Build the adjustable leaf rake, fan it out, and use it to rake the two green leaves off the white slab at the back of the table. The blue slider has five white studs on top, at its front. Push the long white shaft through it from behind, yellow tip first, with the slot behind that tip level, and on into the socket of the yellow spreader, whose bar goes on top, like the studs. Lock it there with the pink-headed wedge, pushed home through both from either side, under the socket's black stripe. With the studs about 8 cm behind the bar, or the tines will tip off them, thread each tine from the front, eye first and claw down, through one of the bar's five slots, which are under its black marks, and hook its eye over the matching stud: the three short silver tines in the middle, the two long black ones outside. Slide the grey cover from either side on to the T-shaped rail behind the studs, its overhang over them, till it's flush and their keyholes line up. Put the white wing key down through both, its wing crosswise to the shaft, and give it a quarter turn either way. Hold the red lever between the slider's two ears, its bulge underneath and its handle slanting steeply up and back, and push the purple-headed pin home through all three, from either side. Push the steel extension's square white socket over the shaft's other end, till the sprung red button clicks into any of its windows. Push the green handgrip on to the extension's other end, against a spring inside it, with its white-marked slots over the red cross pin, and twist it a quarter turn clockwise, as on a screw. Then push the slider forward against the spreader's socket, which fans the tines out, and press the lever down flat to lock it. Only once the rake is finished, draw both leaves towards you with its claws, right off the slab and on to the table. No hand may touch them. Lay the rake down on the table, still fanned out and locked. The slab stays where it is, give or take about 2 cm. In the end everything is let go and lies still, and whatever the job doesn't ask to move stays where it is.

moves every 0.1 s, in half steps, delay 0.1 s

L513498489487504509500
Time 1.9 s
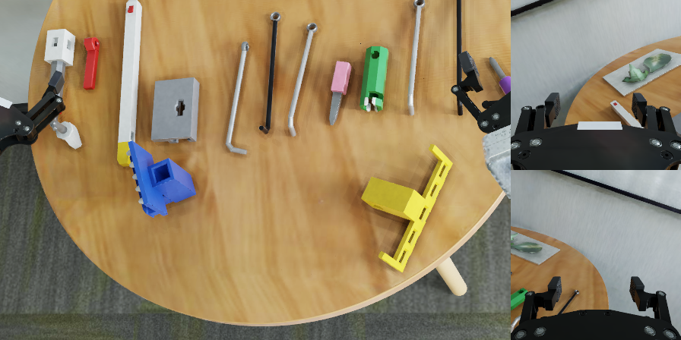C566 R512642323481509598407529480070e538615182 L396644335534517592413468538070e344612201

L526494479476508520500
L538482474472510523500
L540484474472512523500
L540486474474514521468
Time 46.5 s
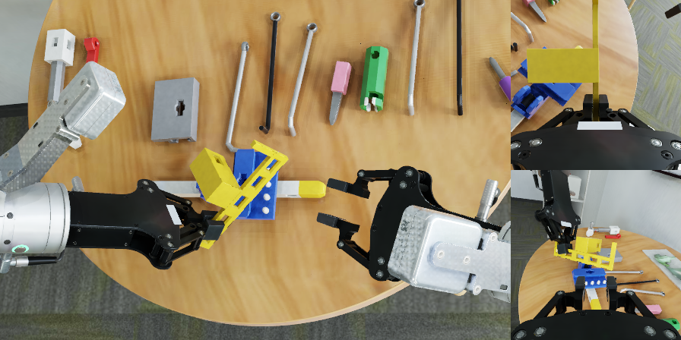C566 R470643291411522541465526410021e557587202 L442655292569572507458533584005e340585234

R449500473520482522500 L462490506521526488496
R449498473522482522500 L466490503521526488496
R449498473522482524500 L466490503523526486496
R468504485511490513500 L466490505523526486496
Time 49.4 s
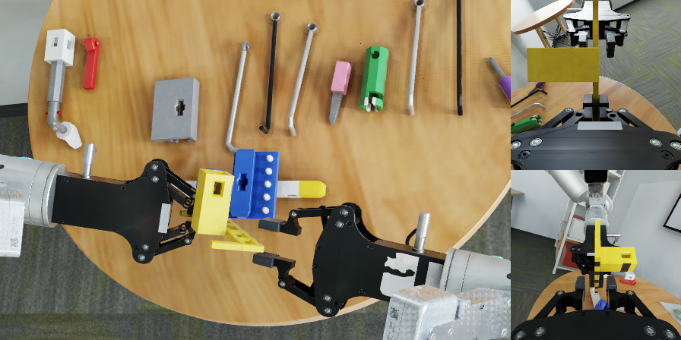C566 R457643286404500529472535410021e546600204 L448650291593533485527465590005e353591239

R482492506
R486496505
R486496505
R484498506
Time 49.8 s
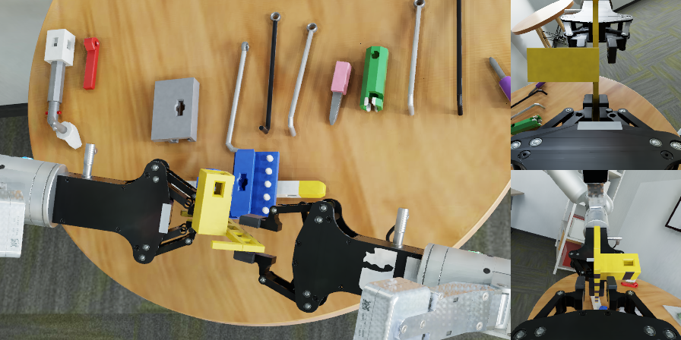C566 R454642287404500529473535410021e545601205 L448650291593533485527465590005e353592239

R486498505
R490498503
R492498505
R496498504500500500479
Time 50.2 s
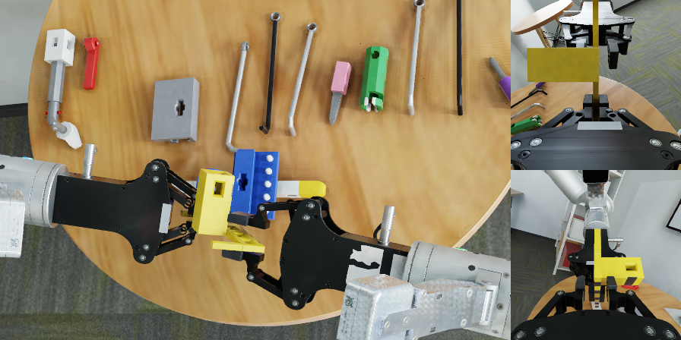C566 R452642287404500529473535410021e544601206 L448650291593533485527465590005e353592239

R498498502500500500479
R500500502500500500489
hold
hold
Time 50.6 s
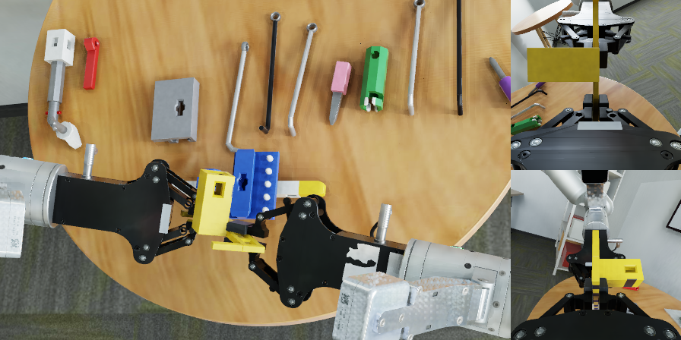C566 R452642287404500529473535410005e544601206 L448650291593533485527465590005e353592239

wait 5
L498500500500500500514
L498500500500500500514
L496498500500500500512
L496498500
L468490505
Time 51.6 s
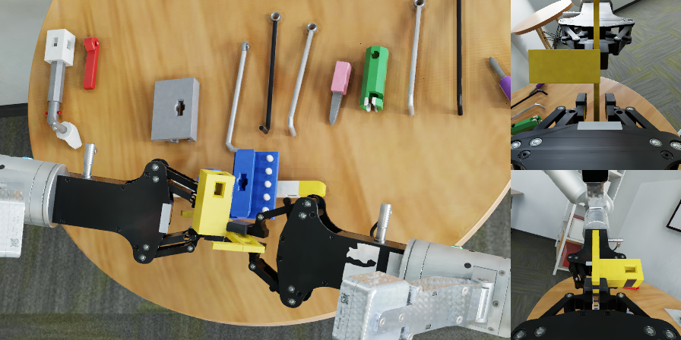C566 R452642287404500529473535410005e544601207 L448650291593533485527465590018e352591239

L441482510
L449486513
R508506503511506489496 L461504516497494514500
R515512507520512480496 L462520520494490525500
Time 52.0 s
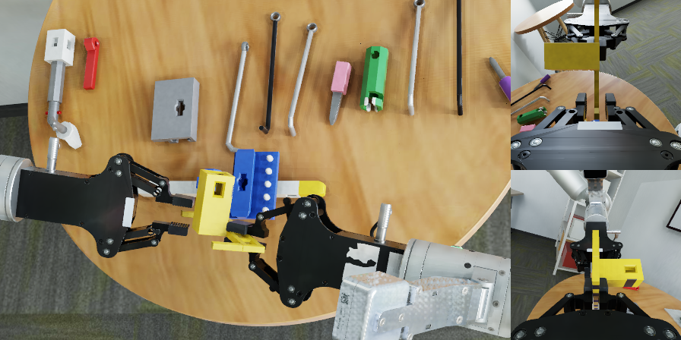C566 R452643288405502530473539412005e545601206 L439648292592536486527467591018e348589238

R523510508524514478496 L456526526493486531500
R521512506524514476496 L460534526491486533500
R521512506523514474496 L462534526491486533510
R520510504523512474496 L462534526491486533510
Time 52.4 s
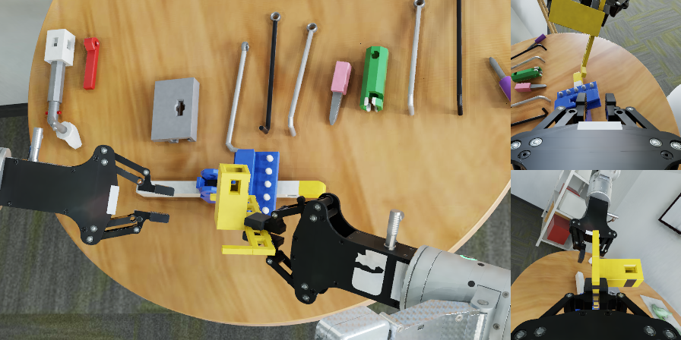C566 R456646290410514541474559423005e550598202 L431655298583556492523479595021e345584239

R520510504523510472496 L462534526491486535507
R520512504523508472496 L462534526491486535500
R519512504521508472496 L464532526491486533500
R521512506521508470496 L466534525489486533500
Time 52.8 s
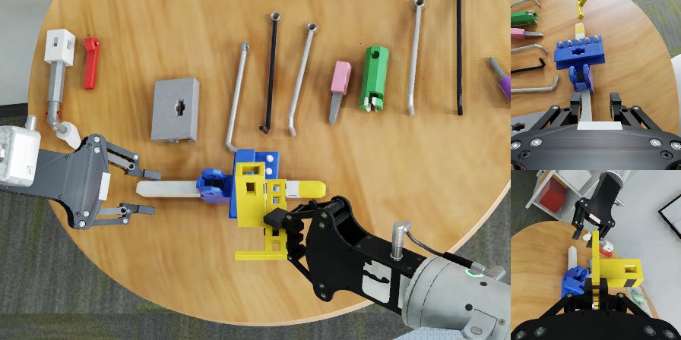C566 R460649291417525550484575436005e553595198 L423662303567574496516491598027e346581241

R519512504521506470496 L465534528489486533500
R519512504519504470496 L463534528489488535500
R518512502519504468496 L478520516494494521500
R519510506519504468496 L492504505499498506500
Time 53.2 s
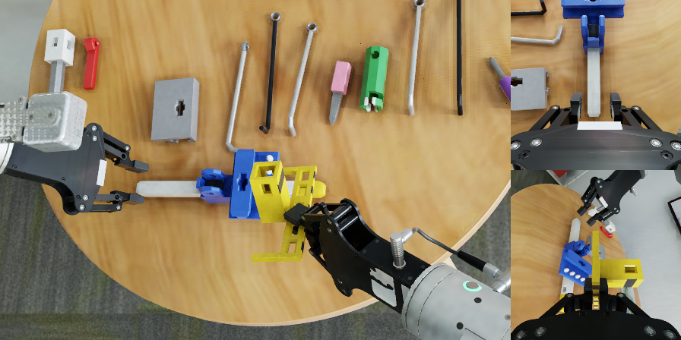C566 R464652293426536558501586448005e556593197 L418668308551586495509500600027e350579245

R517510504517502468496 L494502499
R517512504517502466496 L496502500
R519512504515500464496
R517512504513498465496
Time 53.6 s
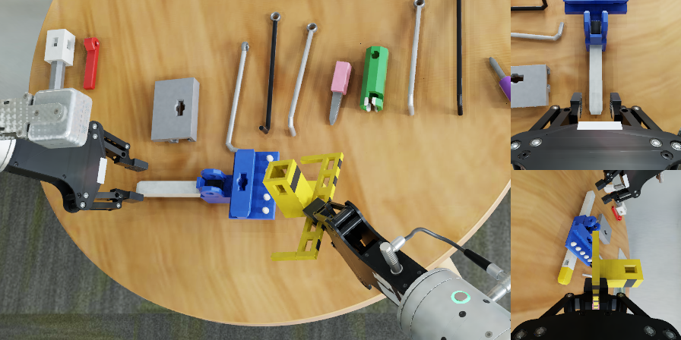C566 R468655294437546563522588459005e557591197 L417668308551586496509500600027e351579245

R519510508515498464496
R517512506513498465496
R517514504511498465496
R515512505511496465496
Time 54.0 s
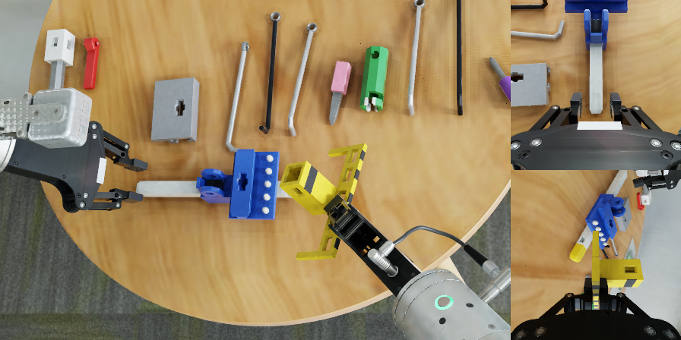C566 R473658296451555567546582467005e557590199 L417668308551586495509500600027e351579245

R513510505509494465496
R513510507508494463496
R513510507506494463496
R513512505505494465496
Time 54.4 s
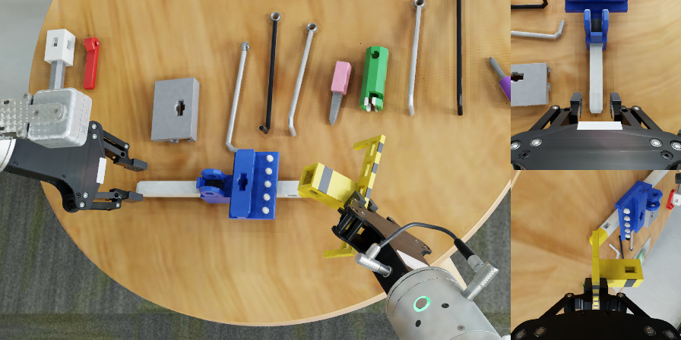C566 R476662297464563569568568473005e556589202 L417668308551586495509500600027e351578245

R513510507504492463496
R513512507504492463496 Le498490504
R513512509502492464496e484504524 Le498490504
R515514507500492464496
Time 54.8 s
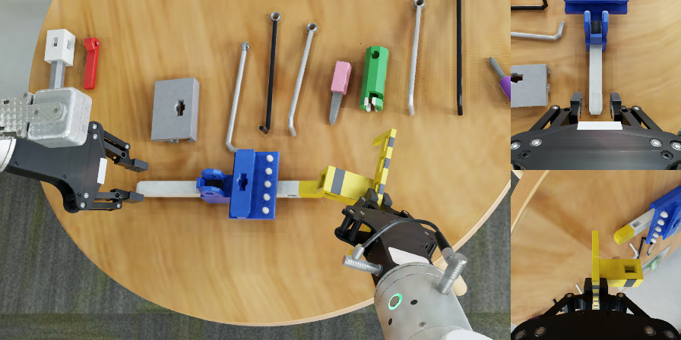C566 R480664298479569569585548479005e553588208 L417668308551586495509500600027e351578245

R515512507498490464496
R515514509498490462496
R515512511497490466496
R511510507495492472496
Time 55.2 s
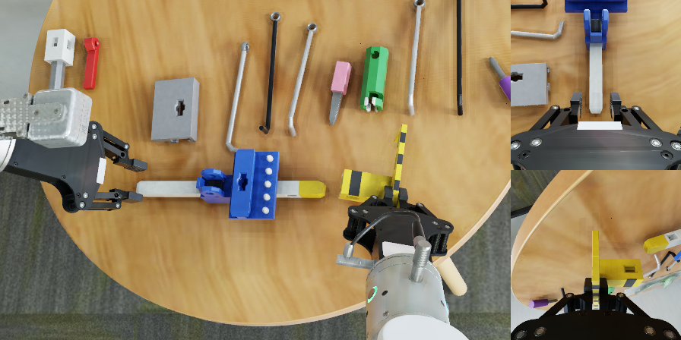C566 R484667299493574567596524484005e550588213 L417668308551586495509500600027e351577246

R513506507498494476496
R509508505498492478496
R510510503496492478496
R511508505496494478496
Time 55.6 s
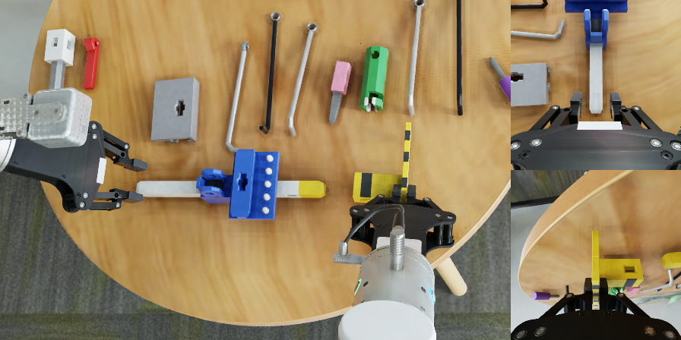C566 R486669300502576565599507488005e547588217 L417668308551586495509500600027e351577246

R507504505496496484496
R500502504497498494496
hold
hold
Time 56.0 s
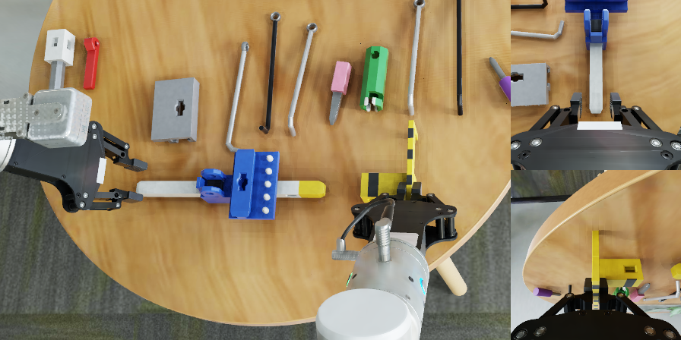C566 R487670301506577564599500490005e545587219 L417668308551586495509500600027e351578246

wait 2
L506512499
L510522499
L510526495
L506520495
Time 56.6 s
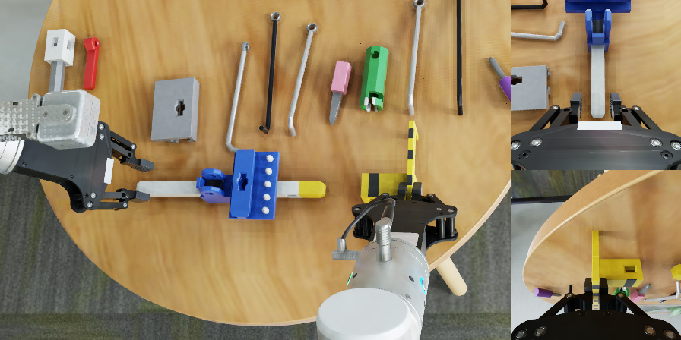C566 R487670301506577563599500490005e545587220 L419671308551586496509500600027e353579246

L506516497
L506516495
L506516495
L506514495
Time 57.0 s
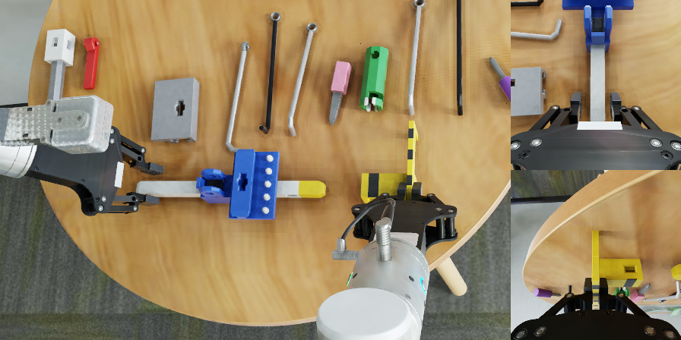C566 R487670301506577563599500490005e545587220 L420673308551586496509500600027e355580246

L506512497
L504512498
L502510498500500500473
L500506496500500500473
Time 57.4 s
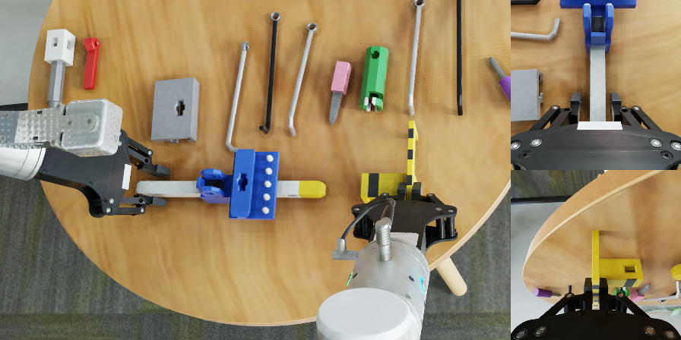C566 R487670301506577563599500490005e545587220 L421675308551586496509500600017e356581247

L500504496498500500483
L500502496498500500487
L498502498498500500487
L498502498500500500487
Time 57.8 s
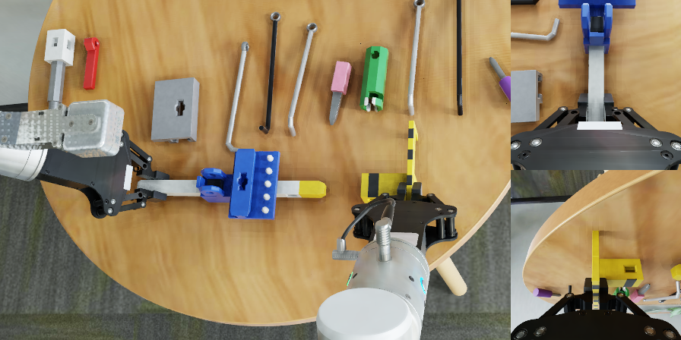C566 R487670301506577563599500490005e545587220 L421675308551586496509500600014e356581247

hold
hold
L498502496
L498502498
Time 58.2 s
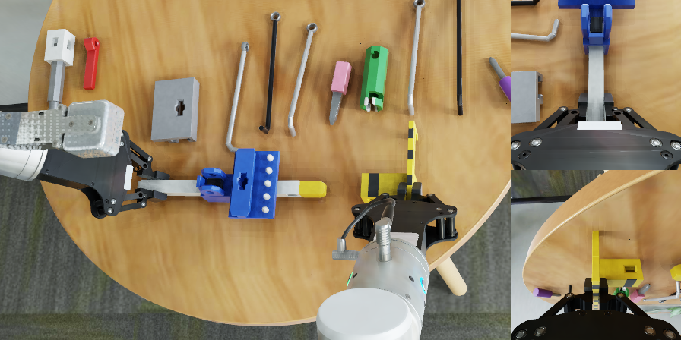C566 R487670301506577563599500490005e545587220 L421675308551586496509500600014e356581247

hold
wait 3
L510502497
L522502496
L518502496
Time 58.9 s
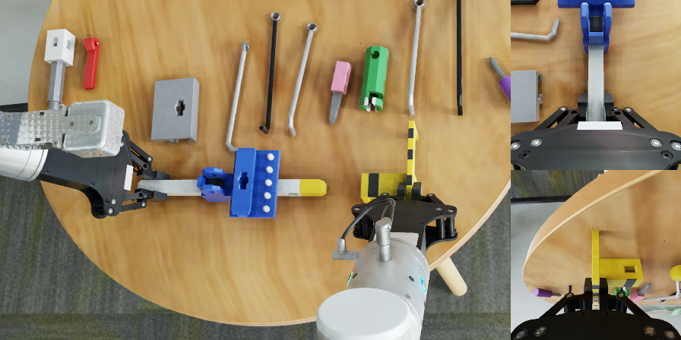C566 R487670301506577563599500490005e545587220 L422675308551586496509500600014e356581247

L518502494
L516502496
L520502496
L520502496
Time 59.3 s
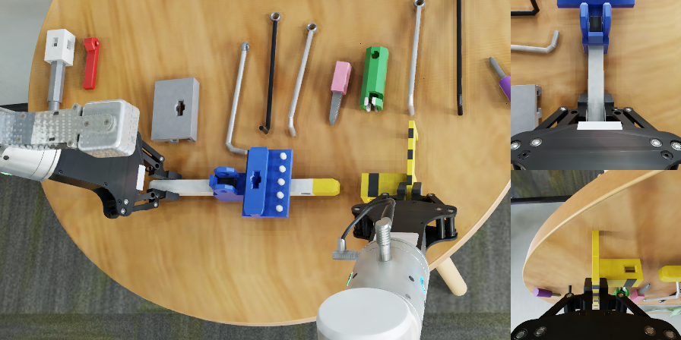C566 R487670301506577563599500490005e545587220 L425675307551586496509500600014e358582247

L518502496
L518500494
L514500495
L510502497
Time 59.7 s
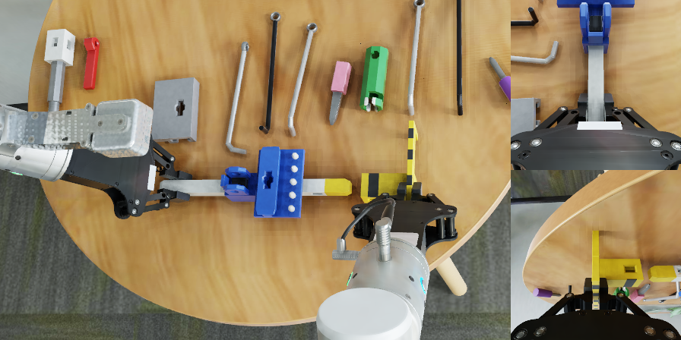C566 R487670301506577563599500490005e545587220 L428675307551586496509500600014e359582247

L506502497
hold
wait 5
R494500501
R488500501
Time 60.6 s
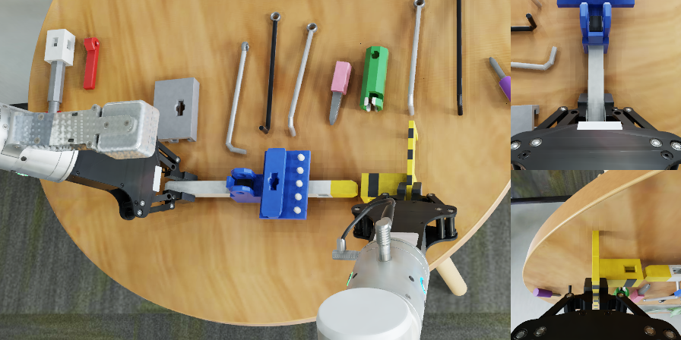C566 R487670301506577563599500490005e545588220 L429675307551586496509500600014e359582248

R488500501
R490500501
R490500501
R490500501
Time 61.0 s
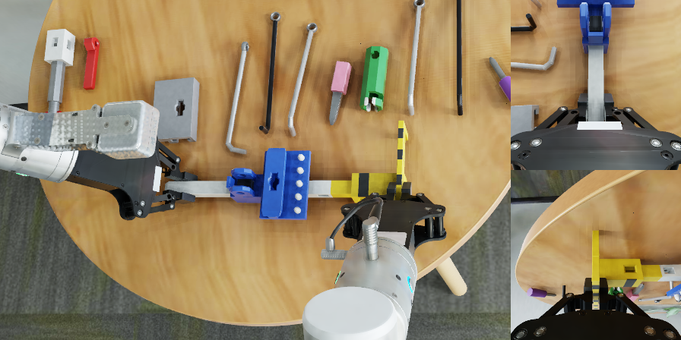C566 R484670301506577563599500490005e543588221 L429675307551586496509500600014e359582248

R486500501
R482500500
R480500498
R476500498500496500496
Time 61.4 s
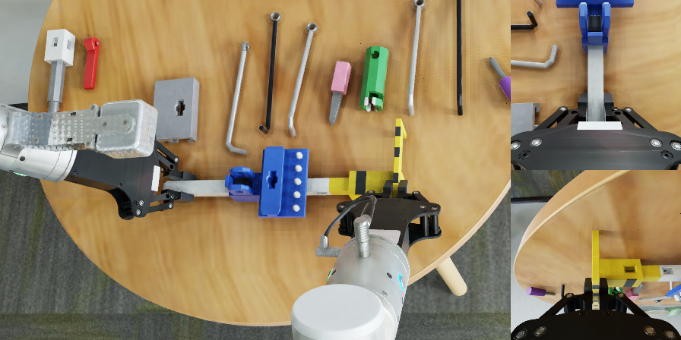C566 R484670302508577564599499489005e542589222 L428675307551586496508500600014e359582247

R500500500500500500496
R500500500
L504500498
L504500498
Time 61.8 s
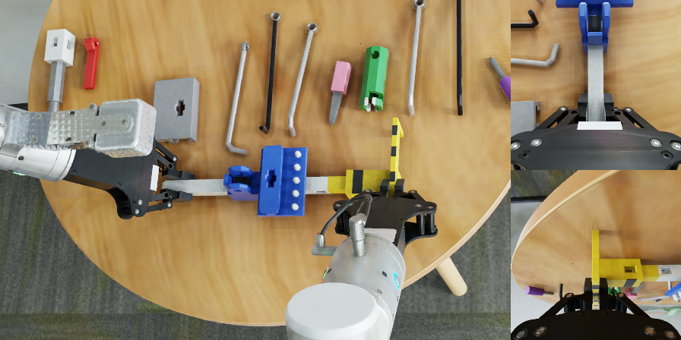C566 R483670302508577564599499489005e541589222 L428675307551586496508500600014e359582247

L504500498
R494500501 L504500498
R488502501500498500496 L504500498
R486502501 L504500498
R488502503500496500496
